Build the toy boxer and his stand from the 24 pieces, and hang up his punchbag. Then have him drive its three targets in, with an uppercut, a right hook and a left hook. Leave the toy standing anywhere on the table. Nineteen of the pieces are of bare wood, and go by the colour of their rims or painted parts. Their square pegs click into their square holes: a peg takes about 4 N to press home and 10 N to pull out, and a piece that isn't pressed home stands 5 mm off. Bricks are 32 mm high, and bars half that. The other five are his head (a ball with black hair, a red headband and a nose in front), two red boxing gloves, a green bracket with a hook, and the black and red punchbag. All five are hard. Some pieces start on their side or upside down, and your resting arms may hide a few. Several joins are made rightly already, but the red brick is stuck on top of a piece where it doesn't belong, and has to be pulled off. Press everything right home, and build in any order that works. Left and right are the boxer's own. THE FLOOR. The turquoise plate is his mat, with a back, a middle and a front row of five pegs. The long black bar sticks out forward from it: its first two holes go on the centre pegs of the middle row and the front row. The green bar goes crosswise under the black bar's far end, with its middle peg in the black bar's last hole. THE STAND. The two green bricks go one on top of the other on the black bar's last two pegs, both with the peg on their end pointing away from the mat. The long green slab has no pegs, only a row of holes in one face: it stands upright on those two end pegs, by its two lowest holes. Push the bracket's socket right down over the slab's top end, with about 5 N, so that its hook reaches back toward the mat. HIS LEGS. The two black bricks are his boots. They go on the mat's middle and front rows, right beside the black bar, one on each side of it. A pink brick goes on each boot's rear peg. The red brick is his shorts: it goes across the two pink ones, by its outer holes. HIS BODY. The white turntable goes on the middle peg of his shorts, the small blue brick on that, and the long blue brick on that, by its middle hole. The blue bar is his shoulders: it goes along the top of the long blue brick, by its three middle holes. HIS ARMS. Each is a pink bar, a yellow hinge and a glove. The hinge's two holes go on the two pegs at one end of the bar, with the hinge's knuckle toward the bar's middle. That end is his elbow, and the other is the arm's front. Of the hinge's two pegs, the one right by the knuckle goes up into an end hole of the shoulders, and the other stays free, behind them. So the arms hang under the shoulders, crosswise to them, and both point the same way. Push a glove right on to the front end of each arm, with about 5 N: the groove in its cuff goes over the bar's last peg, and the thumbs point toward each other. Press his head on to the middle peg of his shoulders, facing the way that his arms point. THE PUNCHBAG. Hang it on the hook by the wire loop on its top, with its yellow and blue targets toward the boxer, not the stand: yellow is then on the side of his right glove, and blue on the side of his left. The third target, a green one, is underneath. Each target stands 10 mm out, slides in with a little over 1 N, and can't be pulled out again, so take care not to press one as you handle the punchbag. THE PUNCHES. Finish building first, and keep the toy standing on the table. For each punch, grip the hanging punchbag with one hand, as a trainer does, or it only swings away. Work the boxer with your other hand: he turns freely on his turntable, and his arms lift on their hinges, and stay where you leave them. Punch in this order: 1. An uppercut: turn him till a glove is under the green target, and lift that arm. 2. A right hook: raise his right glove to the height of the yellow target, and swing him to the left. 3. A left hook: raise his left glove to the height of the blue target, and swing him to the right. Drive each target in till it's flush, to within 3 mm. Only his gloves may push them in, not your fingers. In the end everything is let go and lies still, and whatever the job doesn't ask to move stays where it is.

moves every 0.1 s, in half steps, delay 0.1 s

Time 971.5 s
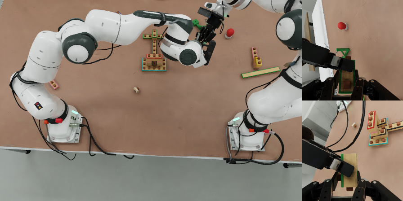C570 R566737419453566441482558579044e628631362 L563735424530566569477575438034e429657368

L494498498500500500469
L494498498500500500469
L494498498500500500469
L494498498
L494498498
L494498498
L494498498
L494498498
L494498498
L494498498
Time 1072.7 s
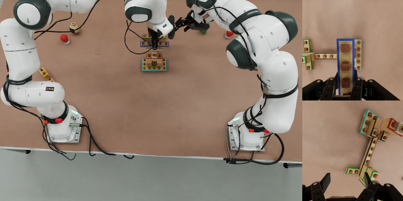C570 R542754460451587502417454468077e590640353 L503738420499600502499502400032e389649392

R502494494 L502490492
R502494494 L500492498
R502494494 L498492500
R502494494 L498496502
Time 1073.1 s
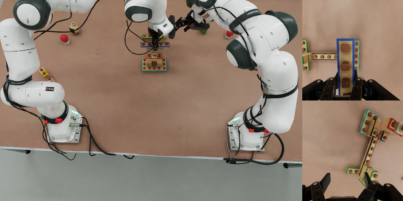C570 R542754460451587502417454468077e590640353 L504738418500600499501499400032e389648391

R502494494
R502494494
R502496494
R504500494
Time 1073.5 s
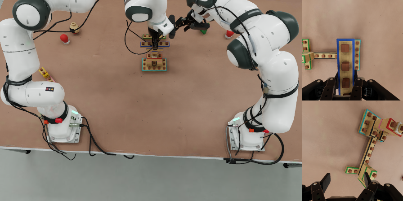C570 R542753460451587502417454468077e591640353 L503737419499600501501501400032e389647390

R502502494
R502502496
hold
hold
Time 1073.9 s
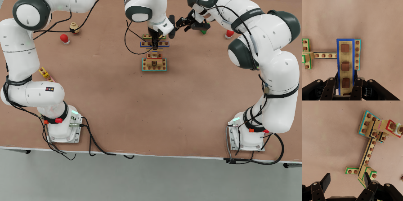C570 R542753459450587502418453468077e591639353 L503737419499600501501501400032e389647390

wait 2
L500504500
L500506500
L500508502
L500508502498500498490
L500508502
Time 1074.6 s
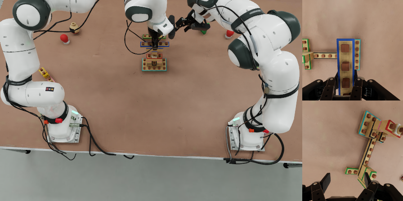C570 R542753459450587501418453468077e591639352 L503737419499600501500501400032e389647390

L500508502
L500506502
L500506502
L500506502
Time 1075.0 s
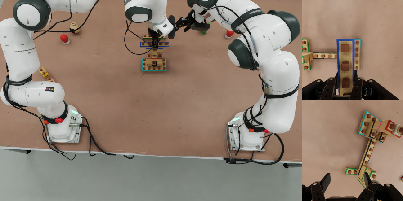C570 R542753458450587501418453468077e591639352 L503738419499600500500500400032e389648390

L500506502
L500506502
L500504502
hold
L500502502
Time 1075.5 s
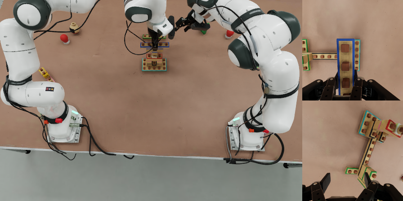C570 R542753459450587502418453468077e591639352 L503739419500600499500499400032e389648391

hold
hold
L500500500
hold
L500502500
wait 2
L500502502
L500502504
L500502504
L500502504
L500504504
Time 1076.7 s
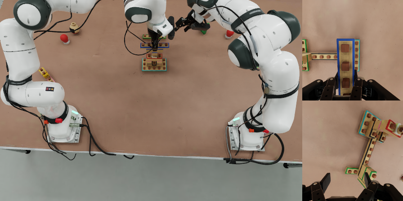C570 R542753459450587502418453468077e591639352 L503740419500600499500499400032e389648391

L500504502
L500504502
L500504500
hold
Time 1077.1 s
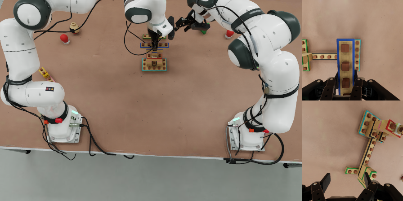C570 R542753459450587502418453468077e591639352 L503740419500600500500500400032e389648391

hold
L500502500
hold
L500502500
hold
L500504500
hold
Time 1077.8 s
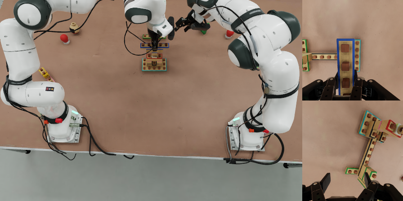C570 R542753459450587502418454468077e591639352 L503740419500600500500500400032e389649391

L500504500
L500504500
L500506500
L500508500
L500510500
L500510500
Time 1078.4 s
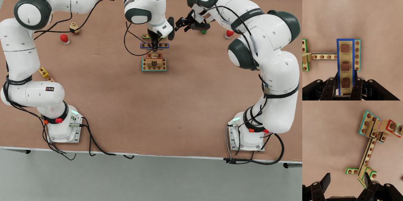C570 R542753459450587502417453468077e591639352 L503741419500600500500500400032e389649391

L500508500
L500504500
hold
hold
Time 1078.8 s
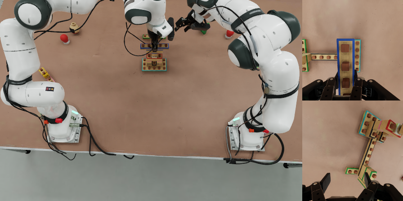C570 R542753459450587502417453468077e591639352 L503742419500600500500500400032e389649392

L498512500
L498520498
L496528498
L494534496498500500490
L494536496
L492540496496500502490
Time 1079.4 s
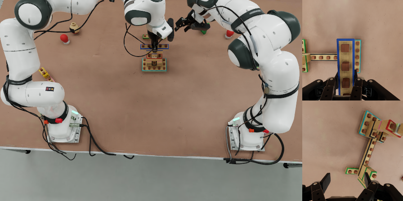C570 R542753459450587502417453468077e591639352 L503743419501600500500500400032e389649392

L492538496
L492538496
L492538496
L492538496
L492538496
L492538496
L492538496
L492538496
L492538496
L492538496
L496516498498500500490
L502494500500500500490
L502494500
L500494500
L500494500500500500524
L500494500500500500524
L500494500500500500524
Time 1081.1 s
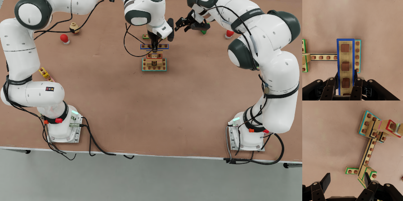C570 R542753459450587502417454468077e591639352 L503743419501600500500500400032e389649392

L500494500500500500515
L500494500
L500494500
L500496500
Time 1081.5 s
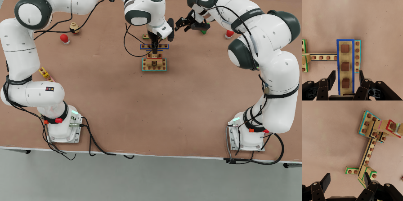C570 R542753459450587502417454468077e591639352 L503743419501600500500500400056e389649392

L500496502
L498496502
L498496502
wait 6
R516502498500496500482 L498494500
R534504496502490500482 L498488498
R576506489508476496483 L498464498
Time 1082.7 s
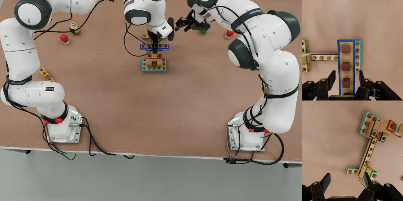C570 R543753459451587502417454468069e591639353 L503742419501600500500500400056e388649392

R612508481514462496500 L496444498
R648506472520438494500 L470410506498494500522
R668500462522422496500 L446386515496488500522
R670492456524406496500 L394410531494474498521
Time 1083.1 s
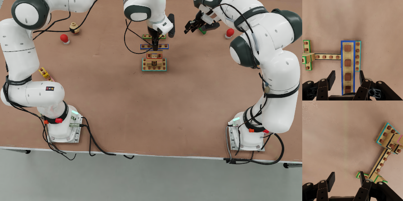C570 R560756459458591500422464448059e594638354 L503734420502600500502500400064e386647390

R666488452524396498500 L354444545494466498507
R652488452524390502500 L324494550490454496500e373434433
R642492455522388502500 L312530546488444496500e373442431
R636494459520386504500 L316552542486436494500
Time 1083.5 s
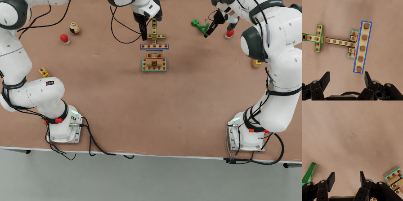C570 R588757455467594492457477413059e602635356 L484723428504600498520497402078e372640385

R632496461518386506500 L324558538484430494500
R628496463516384508500 L332554534482424492500
R628496465512384510500 L338550536480420492500
R626496467510384514500 L342546538478416492500
